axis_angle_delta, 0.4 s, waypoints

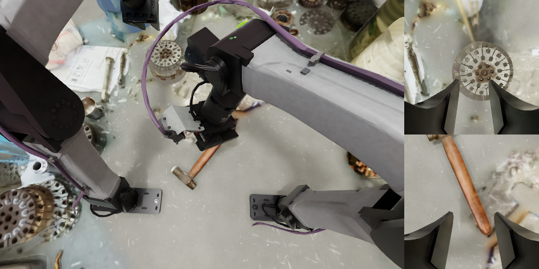R 177 -9 121, -29 37 -88, 85 53 -6, 55. L 485 175 176, 58 -4 -81, -7 -100 0, 40. Camera 40 -11 546, 30 5 -95, 5 -100 -4

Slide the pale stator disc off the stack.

right position: -5.3 3.0 -2.4; rotation: 0.32 0.11 0.94 23.2; gripper: 5.5
left position: 3.3 -2.4 -2.3; rotation: -0.08 -0.97 0.22 4.1; gripper: 4.0
